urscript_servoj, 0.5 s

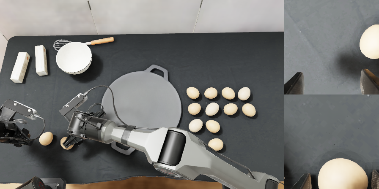R joints 70 146 -122 -10 57 30, 217 203 26, 18 18 -97, 69 -72 0, 58. L joints 31 77 -30 -7 39 61, 188 401 96, 15 2 -99, -40 -91 -8, 56. Camera -2 -8 866, 38 2 -92, -1 -100 -2
servoj([1.2200, 2.5568, -2.1229, -0.1766, 0.9958, 0.5322]) # right
rq_move(108) # right
servoj([0.5429, 1.3515, -0.5217, -0.1279, 0.6751, 1.0578]) # left
rq_move(111) # left

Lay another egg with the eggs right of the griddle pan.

servoj([1.2119, 2.5506, -2.1367, -0.1710, 1.0049, 0.5222]) # right
rq_move(163) # right
rq_move(110) # left
